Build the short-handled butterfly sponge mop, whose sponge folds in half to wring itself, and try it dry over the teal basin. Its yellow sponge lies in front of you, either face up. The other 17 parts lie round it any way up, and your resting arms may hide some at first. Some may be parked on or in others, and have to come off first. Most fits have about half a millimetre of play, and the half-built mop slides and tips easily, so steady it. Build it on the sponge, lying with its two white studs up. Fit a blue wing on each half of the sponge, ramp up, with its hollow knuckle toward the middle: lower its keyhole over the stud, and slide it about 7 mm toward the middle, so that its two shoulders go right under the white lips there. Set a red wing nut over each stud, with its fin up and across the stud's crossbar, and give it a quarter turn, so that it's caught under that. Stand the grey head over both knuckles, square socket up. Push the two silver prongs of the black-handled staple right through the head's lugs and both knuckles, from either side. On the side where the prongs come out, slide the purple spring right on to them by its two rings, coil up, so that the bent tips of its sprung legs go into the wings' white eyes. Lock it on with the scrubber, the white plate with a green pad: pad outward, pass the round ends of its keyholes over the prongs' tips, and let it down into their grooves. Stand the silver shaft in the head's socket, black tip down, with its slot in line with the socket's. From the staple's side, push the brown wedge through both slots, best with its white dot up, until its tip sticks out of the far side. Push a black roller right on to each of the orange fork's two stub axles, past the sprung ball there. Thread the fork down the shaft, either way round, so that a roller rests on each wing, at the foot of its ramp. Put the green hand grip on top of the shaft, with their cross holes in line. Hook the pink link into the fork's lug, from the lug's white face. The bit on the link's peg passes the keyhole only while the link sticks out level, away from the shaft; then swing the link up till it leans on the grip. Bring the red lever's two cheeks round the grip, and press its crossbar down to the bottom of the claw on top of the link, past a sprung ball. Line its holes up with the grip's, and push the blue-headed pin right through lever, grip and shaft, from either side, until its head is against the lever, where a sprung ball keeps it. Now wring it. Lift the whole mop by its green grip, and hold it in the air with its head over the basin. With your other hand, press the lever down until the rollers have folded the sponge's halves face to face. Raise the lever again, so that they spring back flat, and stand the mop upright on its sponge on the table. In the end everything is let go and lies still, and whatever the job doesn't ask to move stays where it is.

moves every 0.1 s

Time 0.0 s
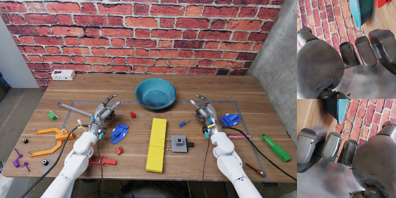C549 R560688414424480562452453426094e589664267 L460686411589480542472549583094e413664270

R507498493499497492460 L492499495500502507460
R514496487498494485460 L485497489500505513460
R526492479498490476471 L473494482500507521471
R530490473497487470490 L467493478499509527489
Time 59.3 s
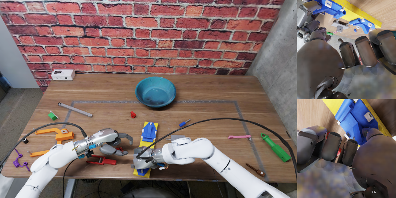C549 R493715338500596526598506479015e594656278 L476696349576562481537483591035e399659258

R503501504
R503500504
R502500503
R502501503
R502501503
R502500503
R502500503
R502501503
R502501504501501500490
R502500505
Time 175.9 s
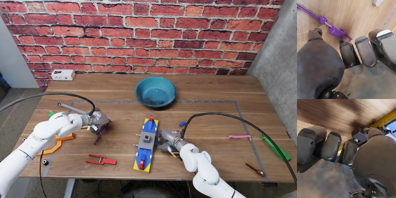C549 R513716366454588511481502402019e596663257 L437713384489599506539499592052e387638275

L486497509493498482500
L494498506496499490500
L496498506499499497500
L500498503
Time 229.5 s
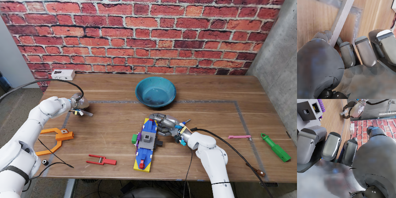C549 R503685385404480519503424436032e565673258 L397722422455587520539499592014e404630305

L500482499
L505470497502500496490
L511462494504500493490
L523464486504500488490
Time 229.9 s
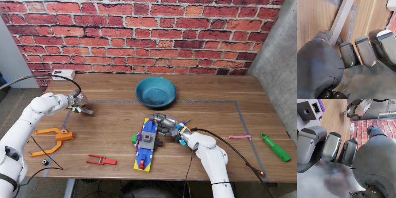C549 R503685385404480519503424436032e565673258 L402711419462590521538495592014e397630298

L533469481504499484490
L540472478503499482490
L541473477503499481490
L543471477502499480490
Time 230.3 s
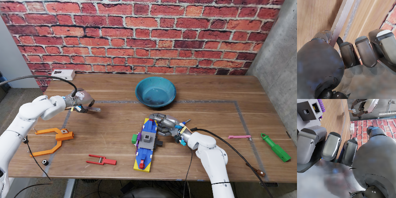C549 R503685385404480519503424436032e565673258 L419700410487597523534483592014e389632286

L544472476501498480490
L545471476500498479490
L545471475499498479490
L544471474498498479490
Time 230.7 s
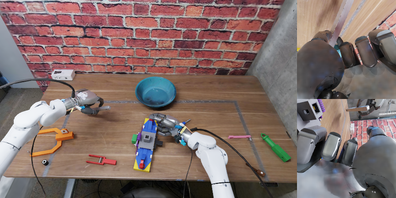C549 R503685385404480519503424436032e565673258 L435690401513597521526476594014e385634277

L545471474497499479490
L545473474495499480490e495502482
L545473474494499479490e496503484
L546474474494500479490
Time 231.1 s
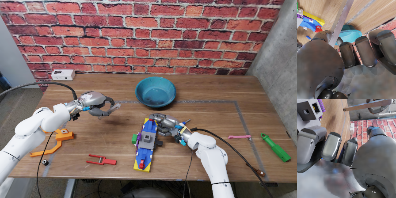C549 R503685385404480519503424436032e565673258 L456677389545588513516478596014e383637270

L546475474493501479490
L548476474492501479490
L549476475491501479490
L550478475490503480490
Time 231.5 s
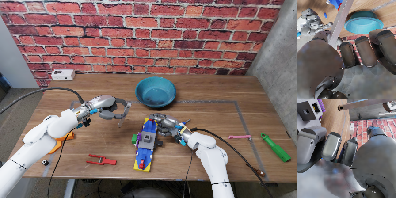C549 R503685385404480519503424436032e565673258 L475668378569572500513487598014e386642266

L550479476490504480490
L546484481490503483490
L542489485491503485490
L533493492494503489490
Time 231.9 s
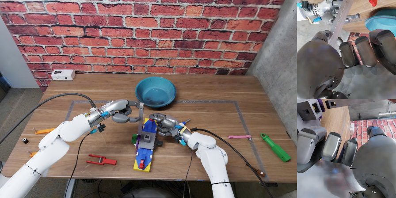C549 R503685385404480519503424436032e565673258 L492663370583554488516498599014e391649266

L526495497496502492490
L513496502498501496490
L504497502
L499496503
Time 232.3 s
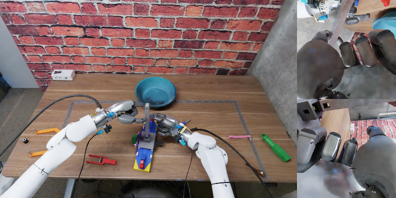C549 R503685385404480519503424436032e565673258 L497663369585550484518500598014e394651267

L499496502
L499496502
L499496502
L499496502
L499497502
L500498502
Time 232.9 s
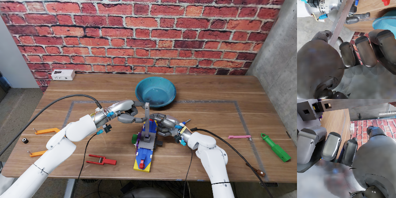C549 R503685385404480519503424436032e565673258 L497662370585550485518500598014e394651267

hold
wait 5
L499502499
L498503499500499499490
L498504498
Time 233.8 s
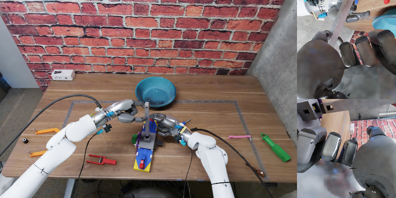C549 R503685385404480519503424436032e565673258 L497662370586549486517499599014e394652267

L497505497501500499490
L498505498
L498505500
L499505500
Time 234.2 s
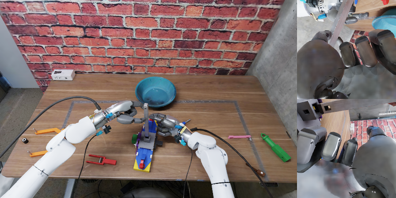C549 R503685385404480519503424436032e565673258 L496663370586548486517498599014e394652266

L500505499
L501505499
L501504498
L500504498
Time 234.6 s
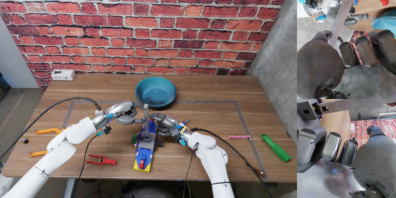C549 R503685385404480519503424436032e565673258 L497664370586548486517498599014e394652266

L500504499
L500505499
L500504499
L500503499
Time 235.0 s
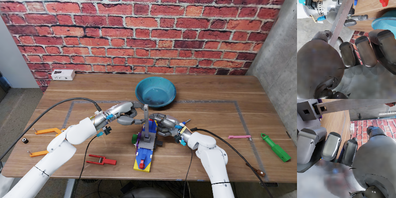C549 R503685385404480519503424436032e565673258 L497665370586548486517498599014e395653266

L500504499
L500507499
L500510499
L500508500
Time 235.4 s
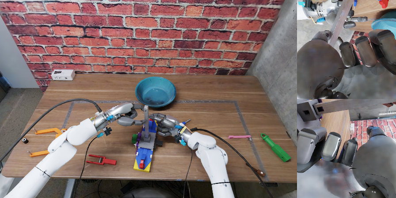C549 R503685385404480519503424436032e565673258 L497667370586548486517498598014e395653266

L500507500
L500507499
L500506499
L500506499
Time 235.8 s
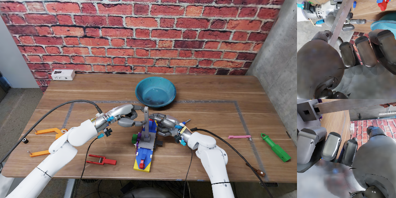C549 R503685385404480519503424436032e565673258 L497669370586548486517498598014e396653266

L500508499
L500507499
L500508499
L500509499
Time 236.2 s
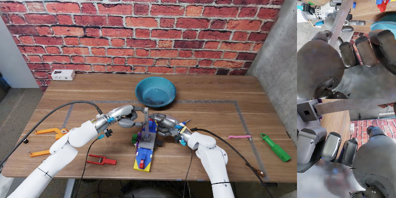C549 R503685385404480519503424436032e565673258 L497671370586548486517498598014e396654266

L500508499
L500507499
L499506499
L499505499
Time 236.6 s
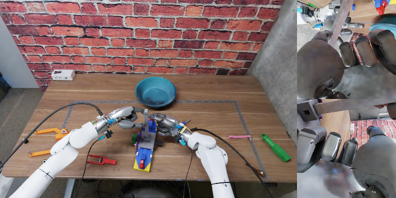C549 R503685385404480519503424436032e565673258 L497673370586548486517498599014e397654266

L500503499
L500502499
L500502499
L500502499
L500502499
L500502499
L500502499
L500502499
L500502499
L500502499
L500502499
hold
hold
hold
hold
L500500500
L501500501
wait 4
L500500500500499500516
L500500500500499500516
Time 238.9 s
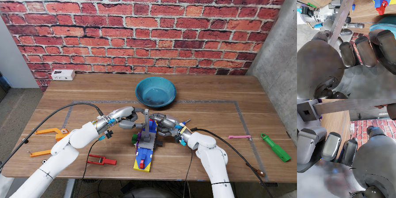C549 R503685385404480519503424436032e565673258 L497673370586549486517498599019e397655266

L500500500500500500512
L500496501
L500495501
L500494502
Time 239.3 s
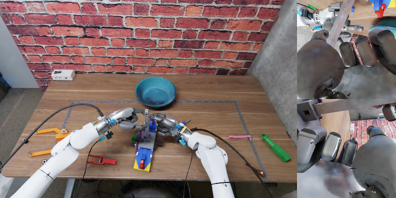C549 R503685385404480519503424436032e565673258 L497674369586549486517499599025e397655266

L500494502
L500494502
L500494501
L500493501
L500494501
L500495501
L499495502
L499495502
L499495502
L499495502
L499495502
L499497501
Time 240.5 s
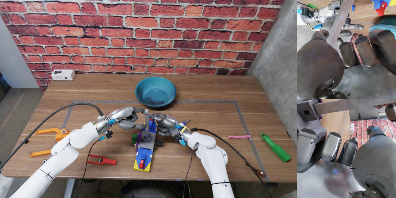C549 R503685385404480519503424436032e565673258 L497673370586549486517498599025e397654266

hold
hold
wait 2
R513494502498499501500 L490494501
R526487504496498503500 L481489503
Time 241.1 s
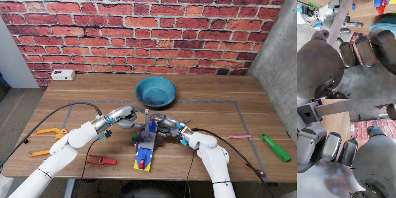C549 R505685384404479518505422438032e568673259 L495671370587548486517498599025e395653266

R549480506495497505500 L469490503500500506510
R561476505494496506500 L462493502500500510510
R571479502495497505500 L479514501502501514505
R573479499497497506500 L499537500502502517500
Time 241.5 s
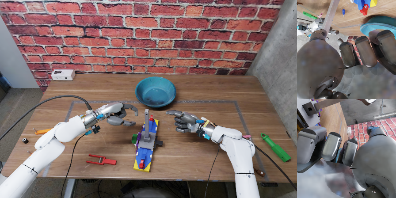C549 R527676384405471513517419444032e580669263 L484674372578561487517499598033e390648266

R573483493499498505500 L517542497500502512500
R573485489501499504500 L522534498501501507500
R570486483505500502500 L521525498501501504500
R569490479507501500500 L516521499500501503500
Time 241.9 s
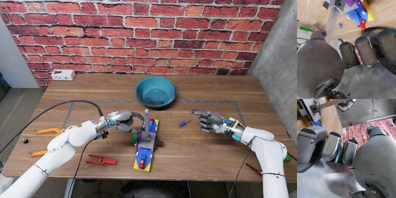C549 R554668377407466509523423441032e593663261 L491687371571570487519499598033e393650268

R565492472510502498500 L509510500
R563493469513504496500 L504503500
R558496465516505494500
R555498462518506492500e515494461
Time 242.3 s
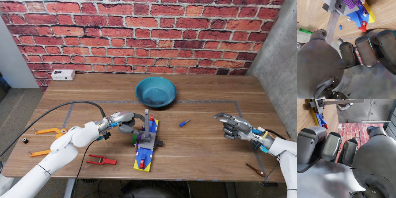C549 R575664366405469507517434427032e599661252 L492688371570570487519499598033e394651269

R551501460520508490500e510496458
R547503458521509489500
R543506457521510488500
R542508458521511487500
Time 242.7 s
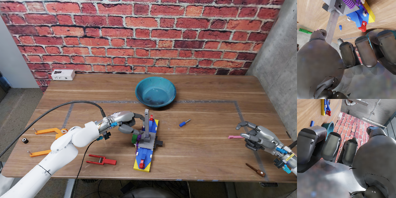C549 R595664348402484511496462407032e600661237 L492688371570570487519499598033e394651269

R540512459521512485500e497500472
R539514460521512483500e499498476
R538522462518513481500
R538525466516515480500
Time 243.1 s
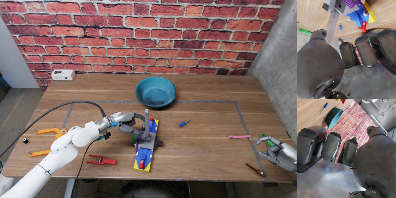C549 R609670333404505526474495404032e598662228 L493688371570570487519499598033e395651269

R537532473509516478500e502495482
R538536479504516476500e505492479
R534543485495515475500
R531545492490516476500
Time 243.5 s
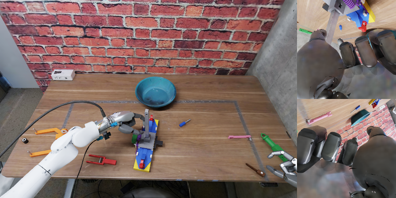C549 R622683327416531544456508411032e598660223 L493688371570570487519499598033e395651269

R528543497486515478500
R526542500483514479500
R521536501484511482500
R517532500486509486500
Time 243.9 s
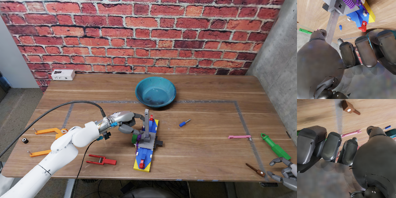C549 R633703326441566547440503420032e591662214 L493688371570570487519499598033e395651269

R512525499490507490500
R508520498493505493500
R503510498496502496500
R500503499e502497495
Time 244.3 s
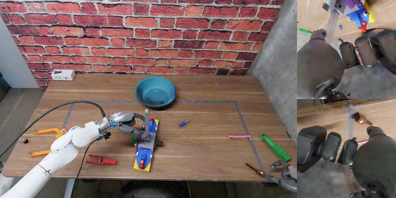C549 R636709326450574544435501424032e589662212 L493688371570570487519499598033e395651269

Re503497496
R499501499
hold
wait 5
R498508500498502499500
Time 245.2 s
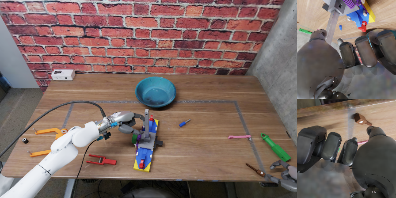C549 R636709326450575544435501424032e589662212 L493688371570570487519499598033e395651269

R497517501497504498500
R495521501496505497500
R495519501496504497500
R495512502498503498500
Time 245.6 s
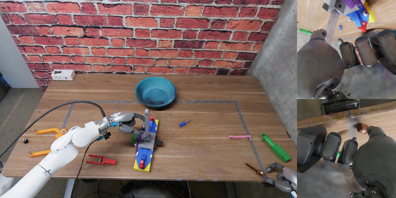C549 R635716326456579542431500428032e585664211 L493688371570570487519499598033e395651269

R495510502
R495509503
R496508504
R497507503499500500500
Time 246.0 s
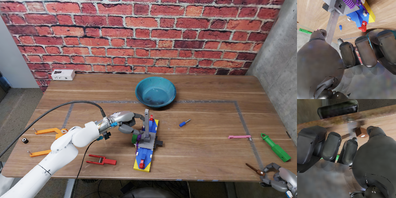C549 R634720327457580542430500429032e583665211 L493688371570570487519499598033e395651269

R497507503
R496507504
R497505503
R498503502
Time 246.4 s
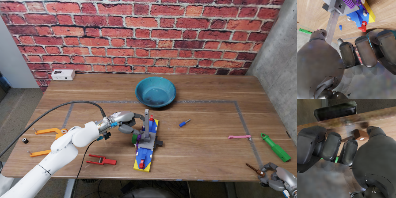C549 R633721328457580542430499429032e582665212 L493688371570570487519499598033e395651269

R499503502
R499503501
R499502500
R499501500500501500467
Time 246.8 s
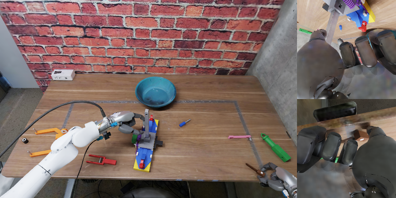C549 R632722328457580542429499429023e582665212 L493688371570570487519499598033e395651269

R500501500500500500467
R500501500500500500490
R500500500500500500490
R500500501500500500490
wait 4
R500493500
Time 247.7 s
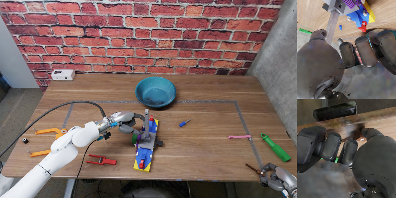C549 R632722328457580542430499429013e582665212 L493688371570570487519499598033e395651269

R500486500
R501476500
R501474499500500500490
R500472502499494502490
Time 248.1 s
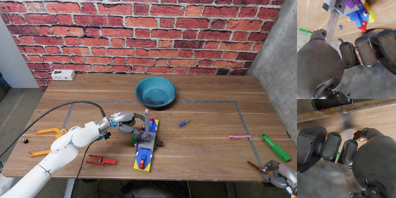C549 R631714329455580540431498427013e583664212 L493688371570570487519499598033e395651269

R499473504498489503490
R499473507499488503490
R495476508499487503490
R491478509498486504490
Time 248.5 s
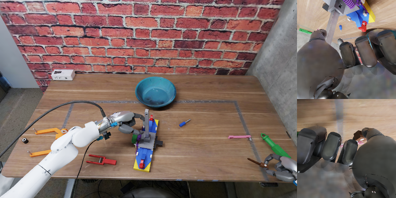C549 R629704331444578529446493416013e595660216 L493688371570570487519499598033e395651269

R489479510498486504490
R484481510498485504490
R482482510497485504490
R478480511497484505490
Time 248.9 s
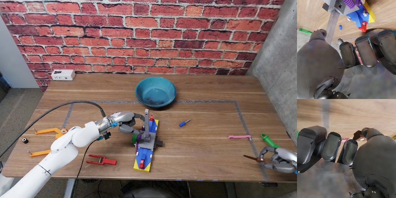C549 R622696335435575513465486407013e605655226 L493688371570570487519499598033e395651269

R474479513498483506490
R467478515498482507490e524480531
R461478515497482508490e523477532
R451482513497485507490
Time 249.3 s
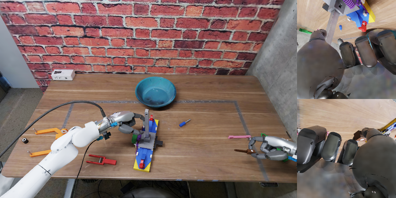C549 R608687340426568494490481402013e613649236 L493688371570570487519499598033e395651269

R443485514497488508490
R435491514500497506490e498502491
R433496514502505504490e492507472
R432510505502509500490
